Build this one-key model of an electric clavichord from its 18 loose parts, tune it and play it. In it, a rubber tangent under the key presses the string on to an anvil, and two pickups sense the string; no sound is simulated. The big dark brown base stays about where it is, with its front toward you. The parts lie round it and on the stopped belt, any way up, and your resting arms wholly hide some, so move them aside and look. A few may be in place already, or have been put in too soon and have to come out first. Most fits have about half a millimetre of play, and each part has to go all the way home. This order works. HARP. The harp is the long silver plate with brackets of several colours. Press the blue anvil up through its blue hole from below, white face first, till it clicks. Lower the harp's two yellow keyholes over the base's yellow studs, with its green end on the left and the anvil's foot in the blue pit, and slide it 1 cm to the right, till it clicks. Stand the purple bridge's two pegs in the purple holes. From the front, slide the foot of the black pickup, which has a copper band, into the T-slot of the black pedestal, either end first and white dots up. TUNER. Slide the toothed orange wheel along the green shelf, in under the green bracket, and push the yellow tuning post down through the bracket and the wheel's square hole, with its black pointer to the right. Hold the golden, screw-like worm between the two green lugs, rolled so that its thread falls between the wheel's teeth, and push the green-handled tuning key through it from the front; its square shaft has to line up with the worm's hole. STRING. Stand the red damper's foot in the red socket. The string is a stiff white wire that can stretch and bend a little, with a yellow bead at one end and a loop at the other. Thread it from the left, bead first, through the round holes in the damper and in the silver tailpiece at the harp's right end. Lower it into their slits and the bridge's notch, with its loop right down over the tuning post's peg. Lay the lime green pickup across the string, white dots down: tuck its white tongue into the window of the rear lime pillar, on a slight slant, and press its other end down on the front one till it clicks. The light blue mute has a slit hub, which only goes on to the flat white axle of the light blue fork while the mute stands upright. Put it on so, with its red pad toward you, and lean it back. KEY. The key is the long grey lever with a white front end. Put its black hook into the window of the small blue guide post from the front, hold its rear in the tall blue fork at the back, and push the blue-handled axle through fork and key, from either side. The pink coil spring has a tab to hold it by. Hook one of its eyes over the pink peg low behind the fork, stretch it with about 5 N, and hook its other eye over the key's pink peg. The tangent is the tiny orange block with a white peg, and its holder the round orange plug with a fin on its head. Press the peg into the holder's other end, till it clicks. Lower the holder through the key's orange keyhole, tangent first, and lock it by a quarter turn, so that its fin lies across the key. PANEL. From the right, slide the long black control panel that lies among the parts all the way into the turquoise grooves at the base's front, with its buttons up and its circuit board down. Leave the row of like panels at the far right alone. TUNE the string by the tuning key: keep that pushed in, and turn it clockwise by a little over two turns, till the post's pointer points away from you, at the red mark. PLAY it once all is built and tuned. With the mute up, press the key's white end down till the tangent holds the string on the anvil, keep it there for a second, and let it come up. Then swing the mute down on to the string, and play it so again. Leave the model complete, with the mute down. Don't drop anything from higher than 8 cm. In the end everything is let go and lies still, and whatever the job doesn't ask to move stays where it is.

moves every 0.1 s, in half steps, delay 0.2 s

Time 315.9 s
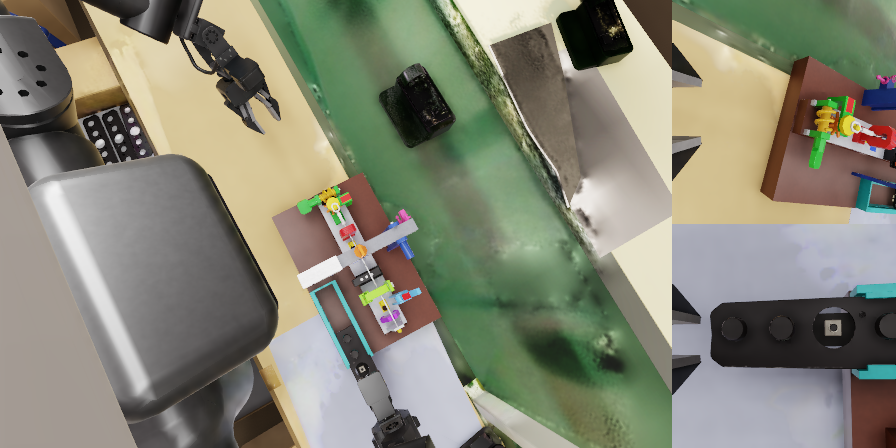C579 R527728185502600497590499544025e518613131 L464708341542579455427500432038e384600358

R495514502
R496508500
R496504498
R497504496
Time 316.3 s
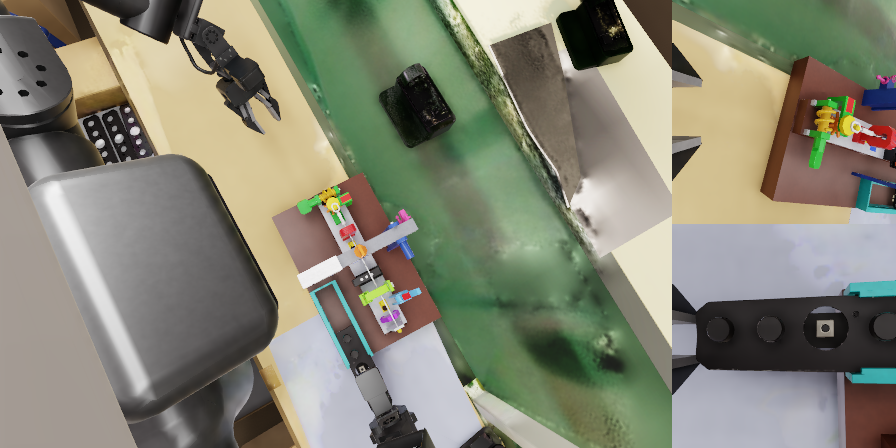C579 R526730186502600497590500545025e519615133 L464708341542579455427500432038e384600358

R496504498
R496502498
R496502498
R499502497
hold
R497502501
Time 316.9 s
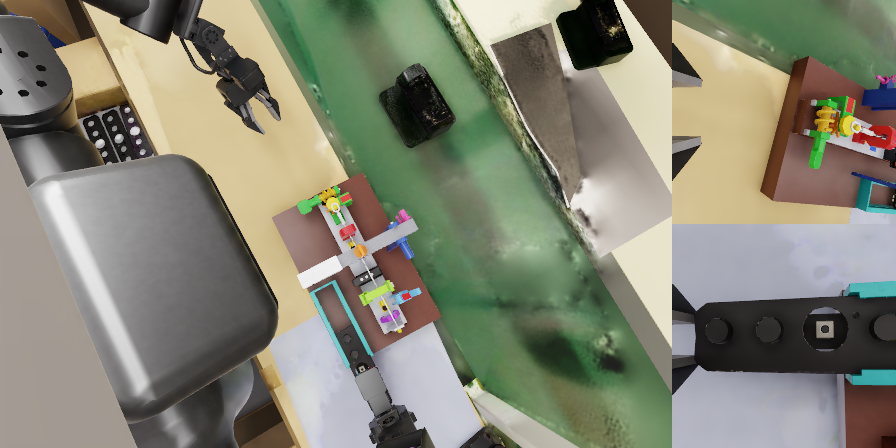C579 R526730186502600497590500544025e519615133 L464708341542579455427500432038e384600358

R496500504
R496500507
R496500509
R495500511
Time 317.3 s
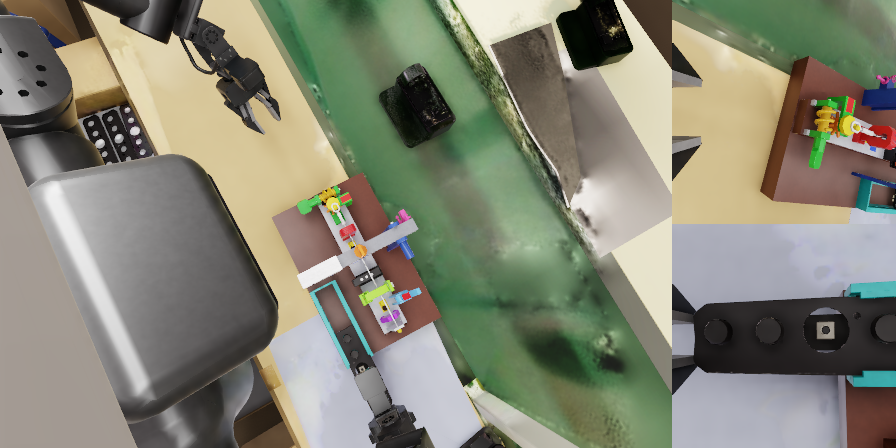C579 R525731186502600496590500544025e519616133 L464708341542579455427500432038e384600358

R495498511
R494498513
R493498514
R494498513
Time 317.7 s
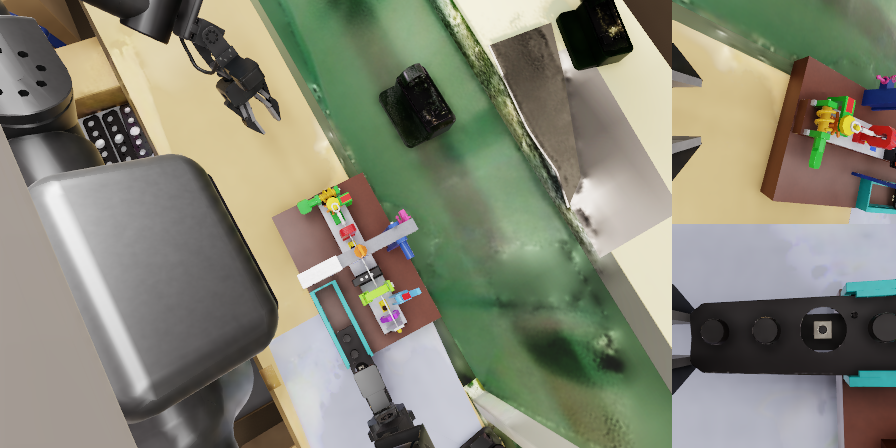C579 R525731187502600496590500544025e519617134 L464708341542579455427500432038e384600358

R491498518
R491498518
R495500515
R495500515
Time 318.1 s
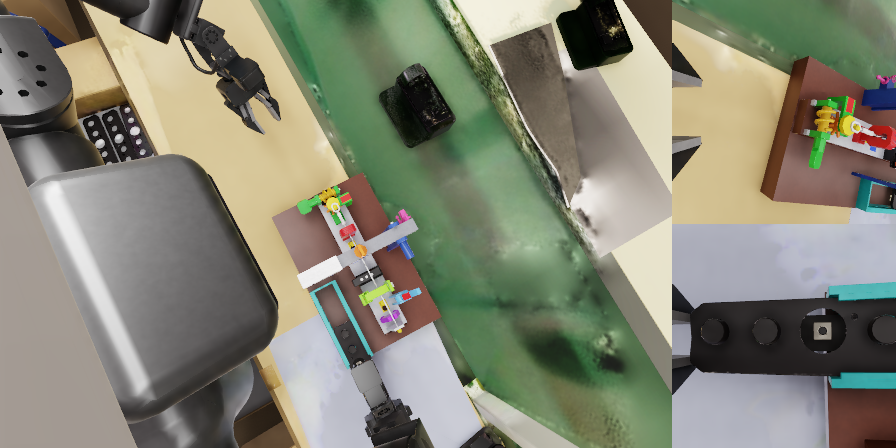C579 R524731189502600496590500544025e520618134 L464708341542579455427500432038e384600358

R496498513
R496498513
R495498515
R495498515
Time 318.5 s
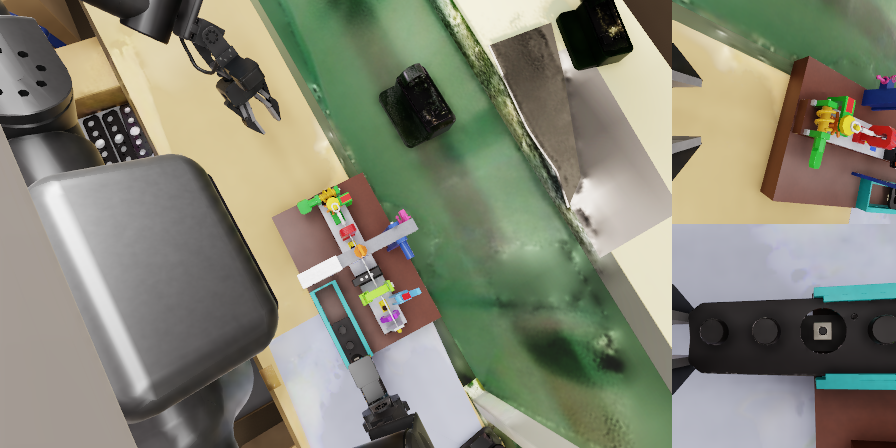C579 R522731191502600496590500544025e520620136 L464708341542579455427500432038e384600358

R495498515
R495498515
R495498515
R496498513
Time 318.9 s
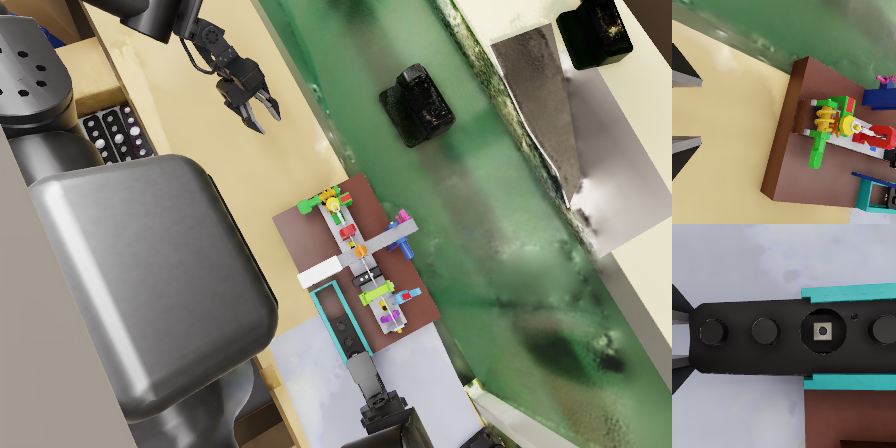C579 R521731193502600496590500544025e521622137 L464708341542579455427500432038e384600358

R495498515
R496498513
R495498515
R495498515
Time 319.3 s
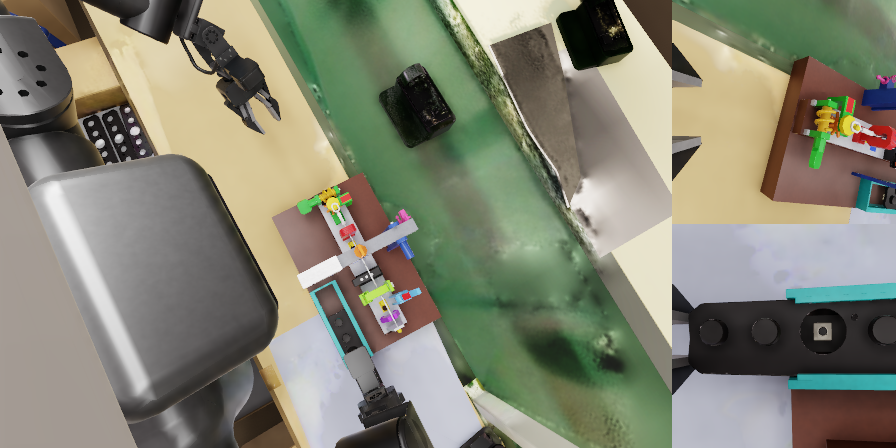C579 R520731195502600496590500544025e521623138 L464708341542579455427500432038e384600358

R495498515
R496498513
R495498515
R496498513
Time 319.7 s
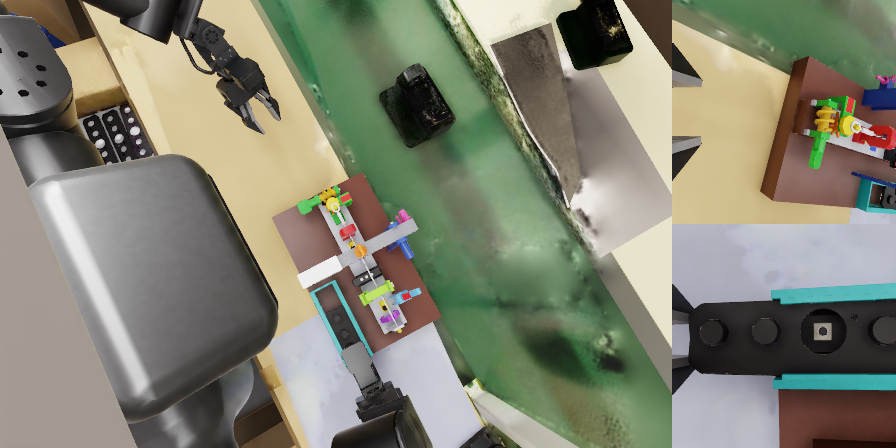C579 R519731197502600496590500544025e521625139 L464708341542579455427500432038e384600358

R495498515
R495498515
R495498515
R496498513
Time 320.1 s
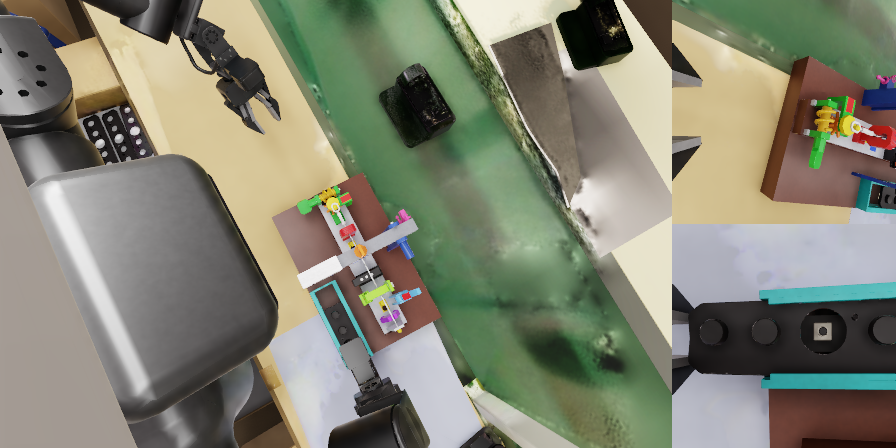C579 R518731199502600496590500544025e522627141 L464708341542579455427500432038e384600358

R495498515
R496498513
R496498513
R495498515
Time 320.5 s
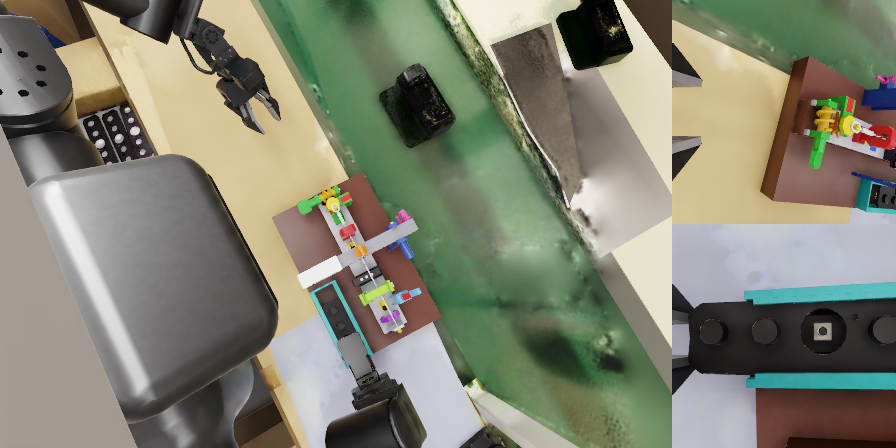C579 R517731201502600496590500544025e522629142 L464708341542579455427500432038e384600358

R495498515
R496498513
R495498515
R496496513
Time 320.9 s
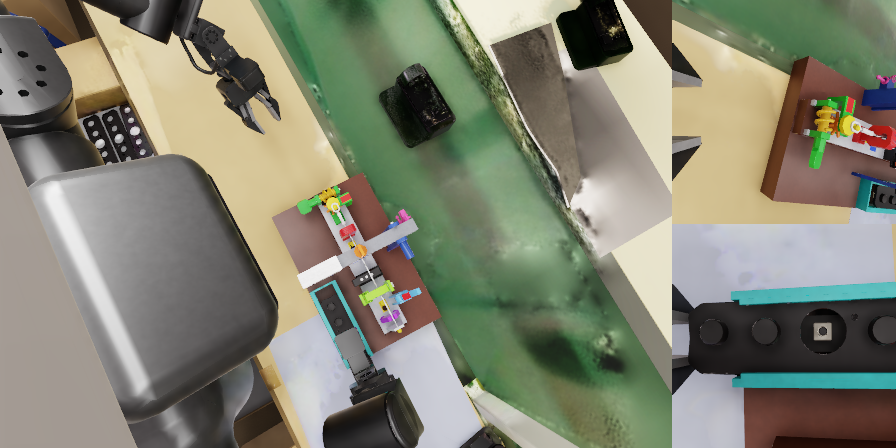C579 R516731203502600496590500544025e522630144 L464708341542579455427500432038e384600358

R495496515
R495498515
R496498513
R496498513
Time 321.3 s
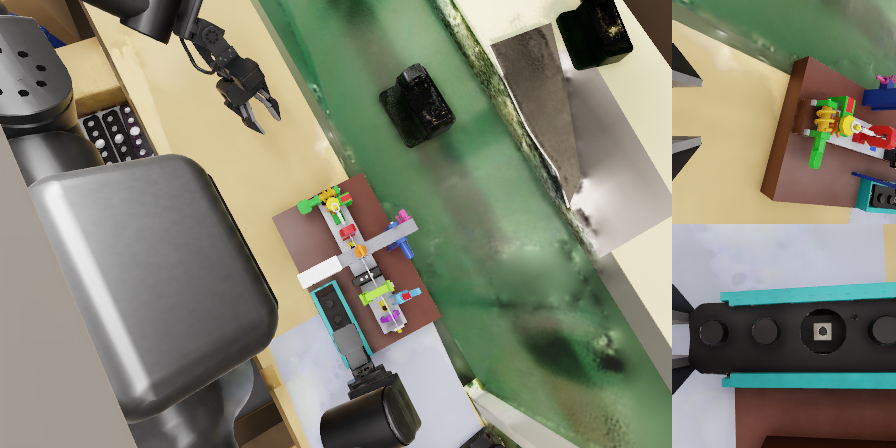C579 R515731205502600496590500544025e523632145 L464708341542579455427500432038e384600358

R495498515
R496498513
R497498510
R498498508
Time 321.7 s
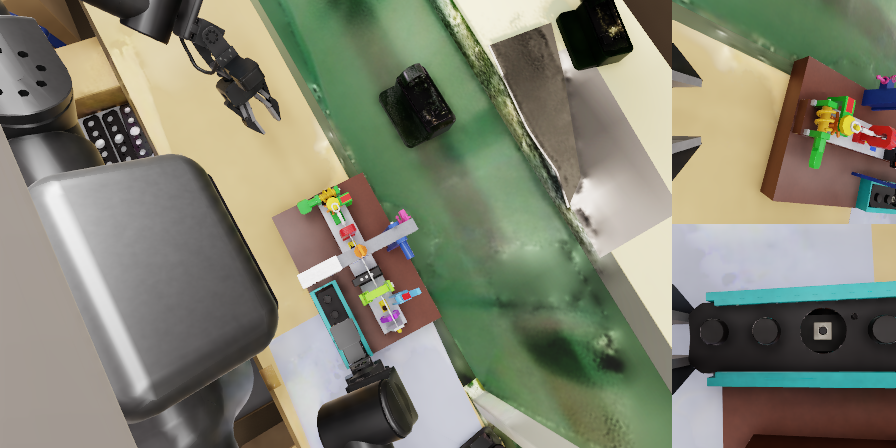C579 R514731208502600496590500544025e523634147 L464708341542579455427500432038e384600358

R498498508
R498498508
R498498508
R497498510
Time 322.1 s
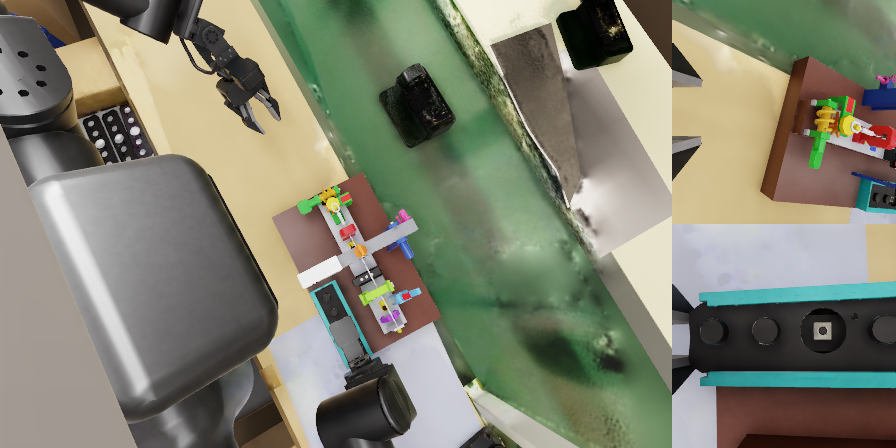C579 R514731209502600496590500544025e523635148 L464708341542579455427500432038e384600358

R497498510
R496498512
R496498512
R496498512
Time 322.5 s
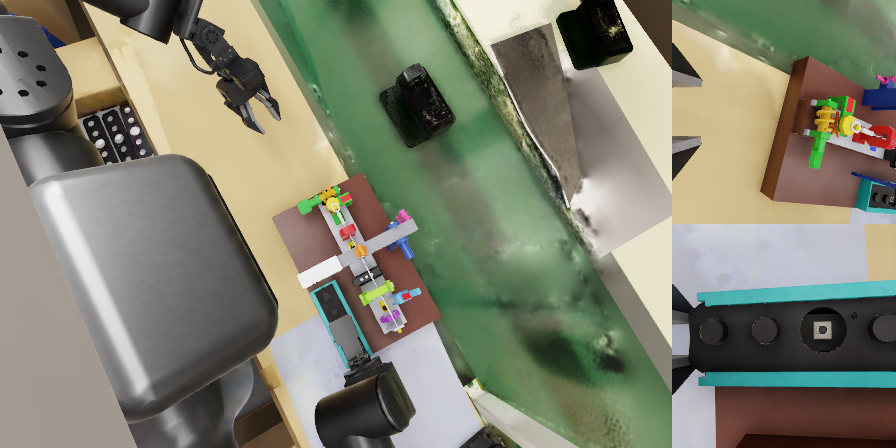C579 R514731209502600495590500544025e523635149 L464708341542579455427500432038e384600358

R496498512
R496498512
R496498512
R496498512
R496498512
R496498512
R500498504
R503498499
R505488494
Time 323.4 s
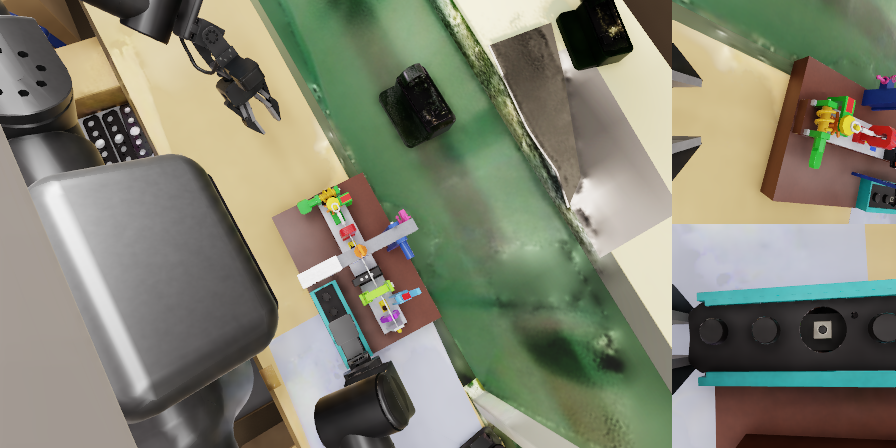C579 R514731209502600495590500544025e523635149 L464708341542579455427500432038e384600358

R508478488
R508462488
R508452488
R507468495
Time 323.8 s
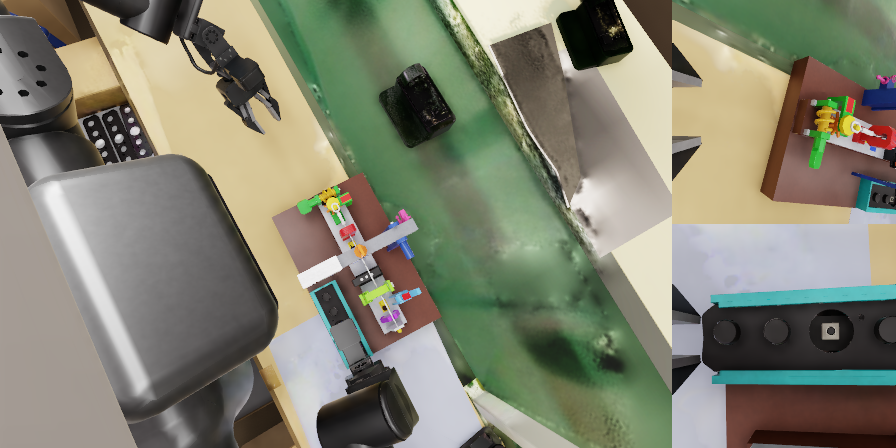C579 R514728207502600496590500544025e523633146 L464708341542579455427500432038e384600358

R505488498
hold
hold
R504494497505502503500 L502502492492492498500
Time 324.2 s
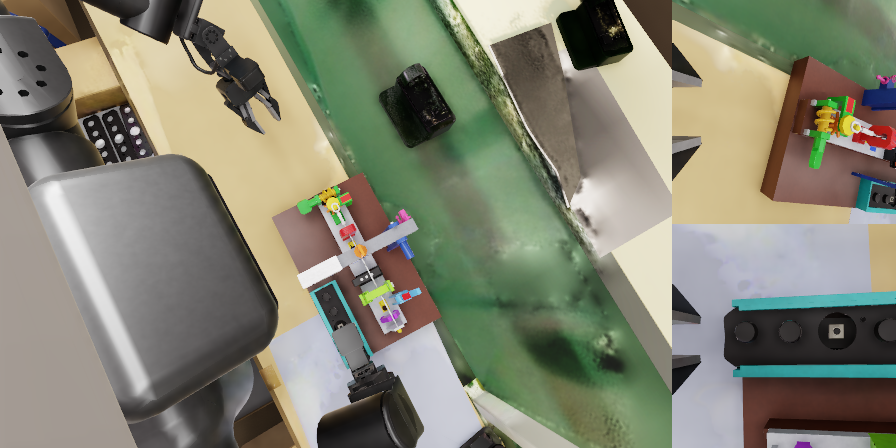C579 R515723206502600496590500544025e524628143 L464708341542579455427500432038e385600358

R508490493512504504500 L504504484484484496500
R521484486520510505500 L503510472475474496500
R523480480525514508500 L505512462466466496500
R538474470528518507500 L503518453460460496500
R539472466531518509500 L503520448456456494500
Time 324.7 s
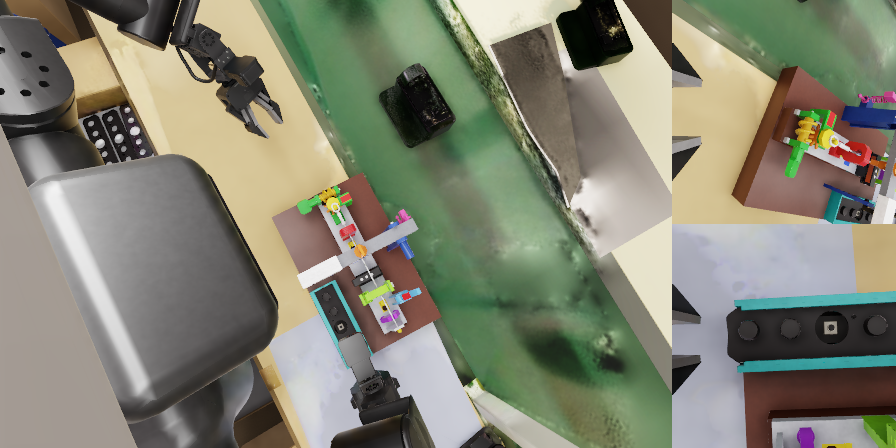C579 R516721206497600508591499541025e521620136 L466708338553570452439492421038e386602358

R544472461532518507500 L502522443453454495500
R541474458532520507500 L500524442453454497500
R536476460530518508500 L499524439451454496500
R533478461527516509500 L498524436452454494500
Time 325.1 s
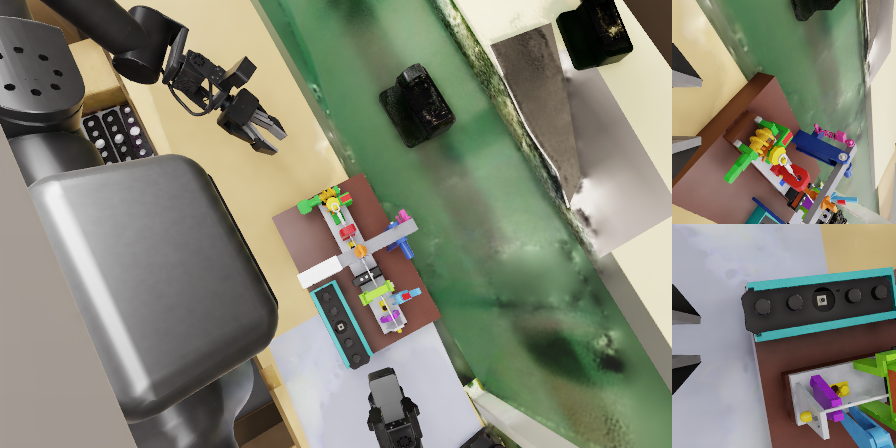C579 R523715202492594534596497529025e515600127 L469710329573551455467468411038e391609359

R527482469525514508500 L497524434452454494500
R521486470519512507500 L498524432451456496500
R512492479511508505500 L499522430452456494500
R510496485507504504500 L504516433451454491500
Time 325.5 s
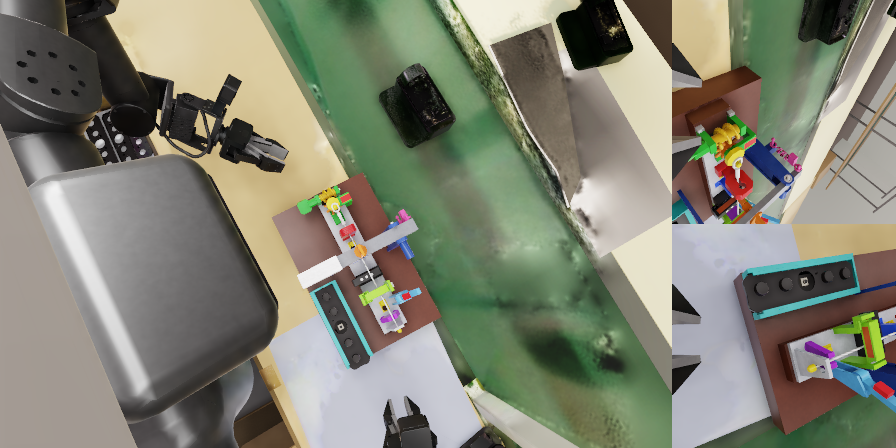C579 R529710197492584554598498518025e511592125 L471713321590532471495440420038e399625357

R504498493 L503516430448454492500
R503502495 L506516434450452493500
L510512436451450491500
L509512437451450491500
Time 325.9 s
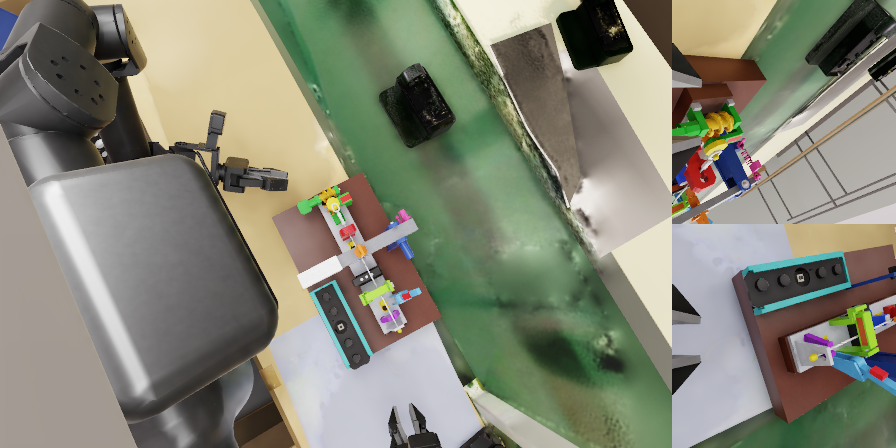C579 R530709195491581558599500515025e511591125 L473716311598520495514417446038e400642347

L507512445454454493500
L504510451459458493500
L504508462468466493500e463530421
L503508468473472496500
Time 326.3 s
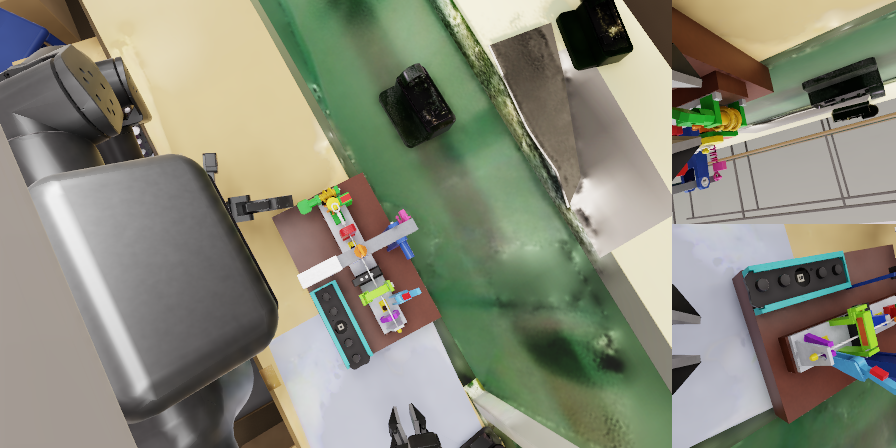C579 R530709194491581558599500515025e511591125 L475719300596517522521404482038e396655331

L497508483481480497500
L502504487487488498500
L503502495496494500500
L502498496
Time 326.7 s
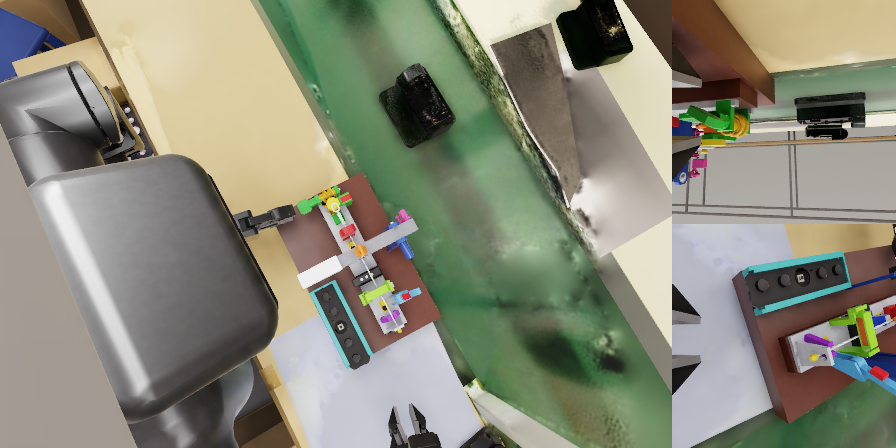C579 R530709194491581558599500515025e511591125 L475720295592519535519402502038e391659320

hold
hold
hold
hold
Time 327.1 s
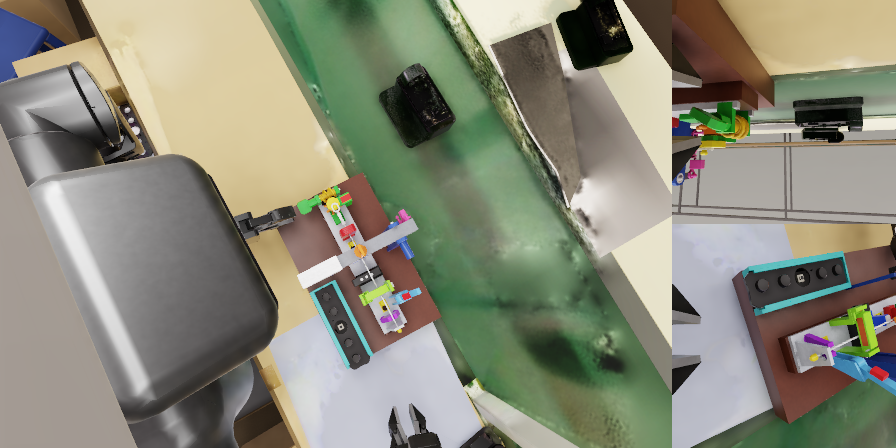C579 R530709194491581558599500515025e511591125 L475720294591519536519402503038e391659319

L511500505500500500491
L520500510500500500491
L523498512501500498494
L514498507
L511500505498500499494
L513502506500500500494
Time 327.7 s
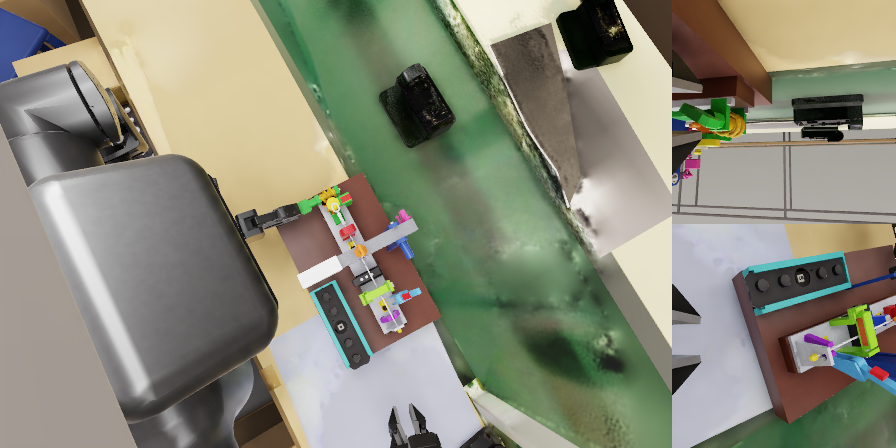C579 R530709194491581558599500515025e511591125 L478720296591519537519402503030e392660320

L516500508
L516500508
L514500507
L509500504e496500496
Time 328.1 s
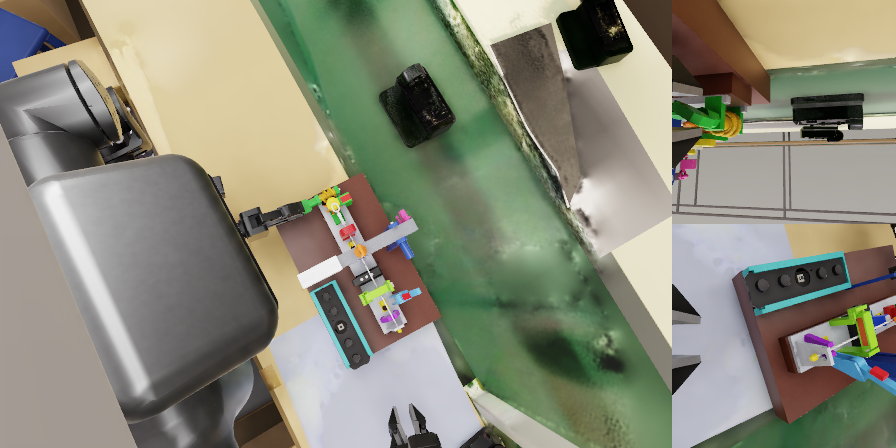C579 R530709194491581558599500515025e511591125 L480720297591519537519402503024e393660320

L504500502533508514491e521512490
L498504499566514529491
L504502491577518529494
L513494491580522528500
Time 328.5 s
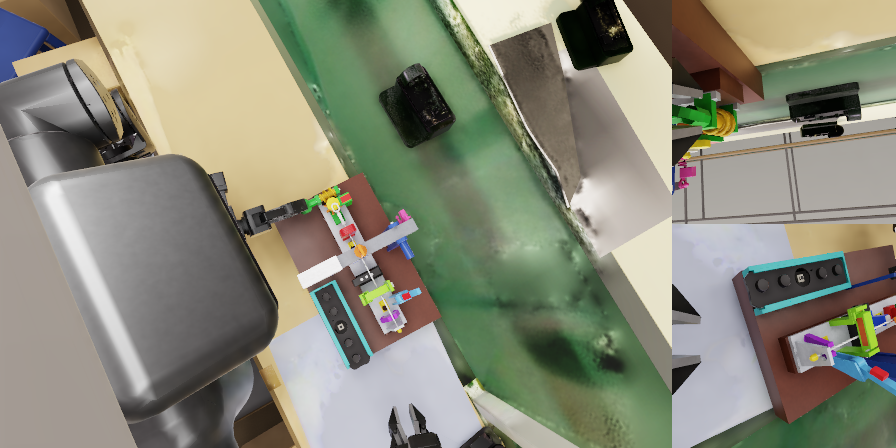C579 R530709194491581558599500515025e511591125 L481721299590520538527405486019e395661319

L496504496593520537500e477504471
L487504491611524546500e459492484
L482506491631526552500e453480505
L480504495650530557500e452470530
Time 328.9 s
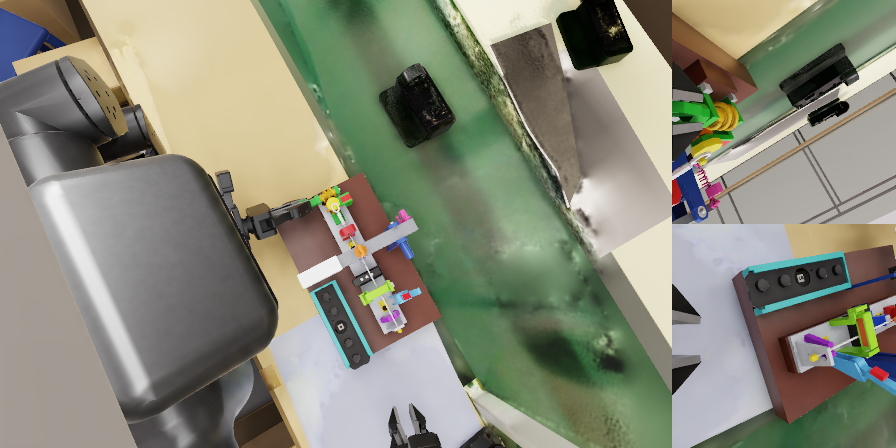C579 R530709194491581558599500515025e511591125 L484720299591520536535418454016e400664317

L475504496665530560500e456462547
L500500500500500500500
L500500500500500500500
L500498491
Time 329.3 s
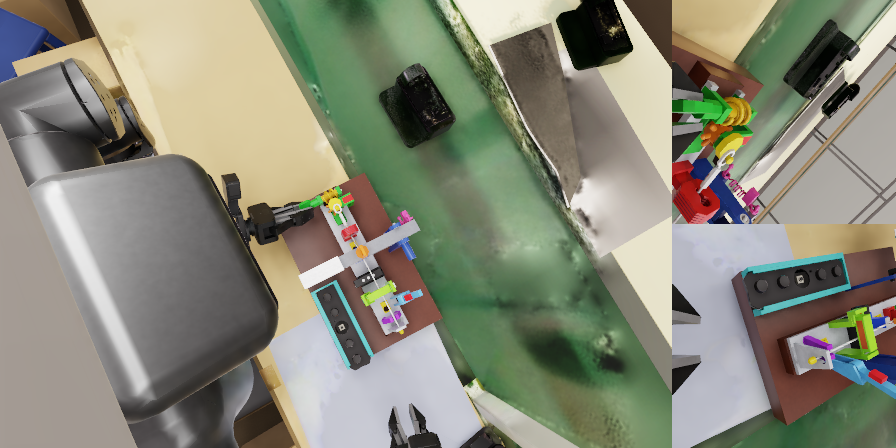C579 R530709194491581558599500515025e511591125 L485721297592524532539435435017e397662318

L501500494
L503498495
L501498494
L496498496502504496517
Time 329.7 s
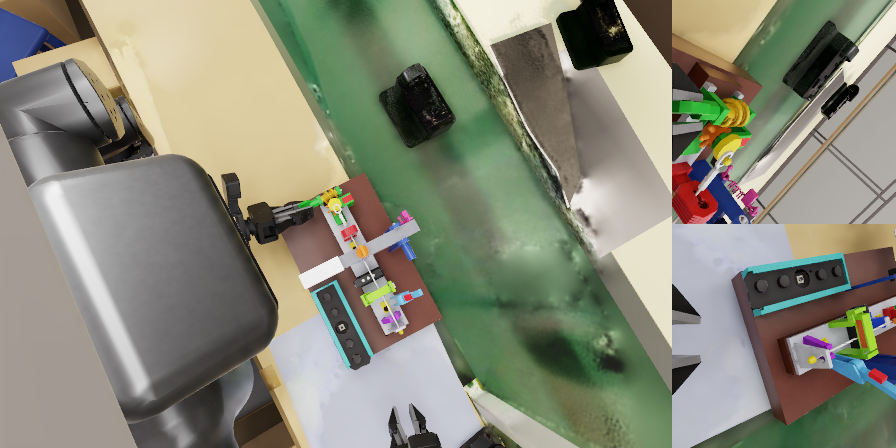C579 R530709194491581558599500515025e511591125 L485721297592524532540436435016e397662318

L490496497503506495517
L487500503504504497511
L491504504
L495504502e487498494
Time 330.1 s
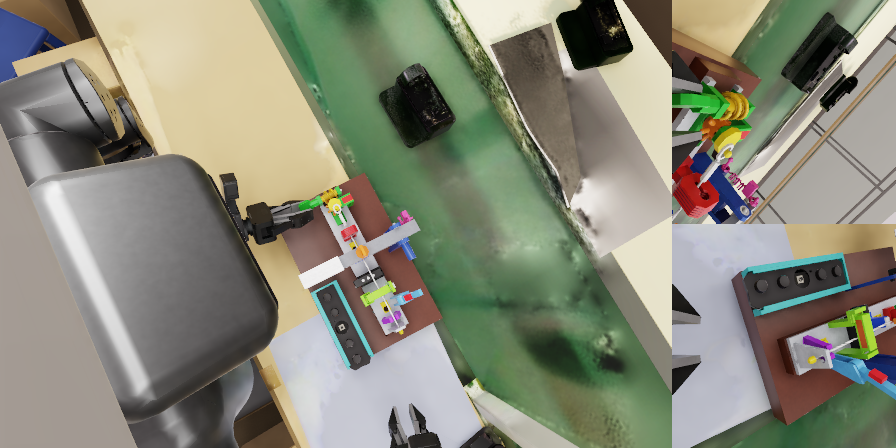C579 R530709194491581558599500515025e511591125 L484720296593521530536435433031e396662318

L497502501e487498494
L496502503
hold
hold
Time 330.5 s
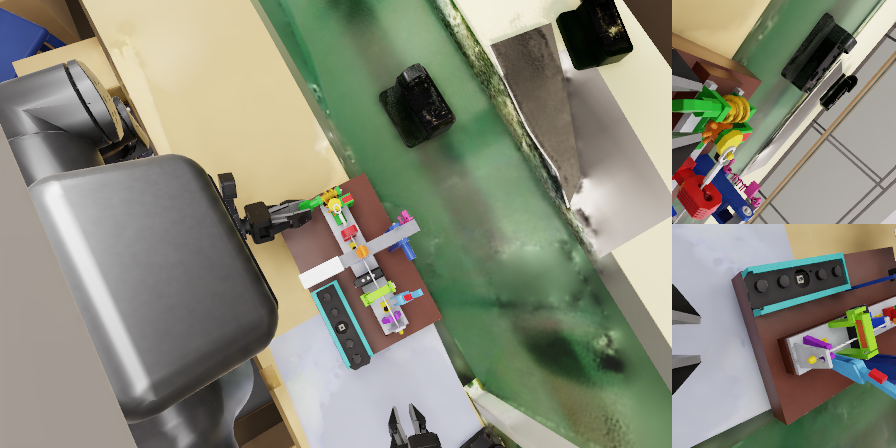C579 R530709194491581558599500515025e511591125 L484720297593521530536436432032e395662317

hold
Le474494485
Le450490466
L492504503e441486453
L493502501e442486446
